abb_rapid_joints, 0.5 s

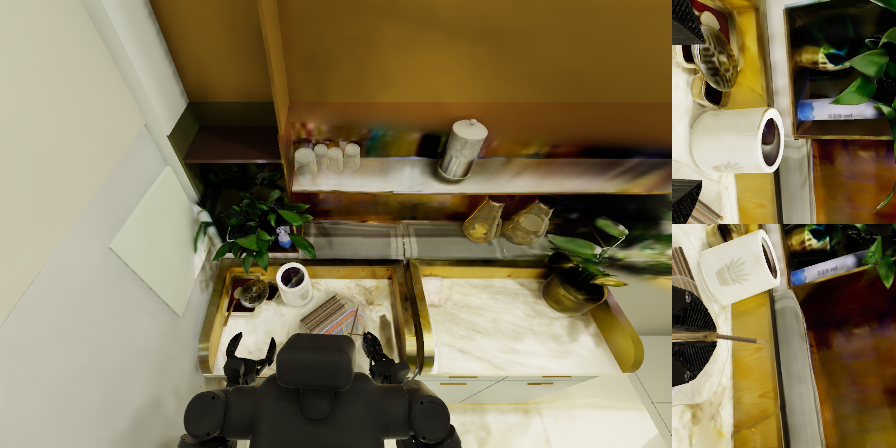R joints 61 -23 6 -133 -18 -16 3, 274 -152 160, 92 35 -14, 32 -92 -22, 7. L joints 71 13 8 -148 9 -4 0, 273 232 196, 96 -14 -24, -15 -99 -3, 105. Camera -99 -36 1255, 63 -1 -77, -1 -100 0
T_ROB_R: MoveAbsJ [60.7,-23.1,5.9,-133.2,-18.3,-16.2,3.4], vmax, fine, tool0;
T_ROB_R: g_MoveTo 6.9;
T_ROB_L: MoveAbsJ [71.4,13.1,7.9,-148.5,8.9,-3.7,-0.3], vmax, fine, tool0;
T_ROB_L: g_MoveTo 105.2;

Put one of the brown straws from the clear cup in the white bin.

T_ROB_R: MoveAbsJ [67.3,-28.1,-1.4,-142.5,-23.9,-13.0,5.0], vmax, fine, tool0;
T_ROB_R: g_MoveTo 0.0;
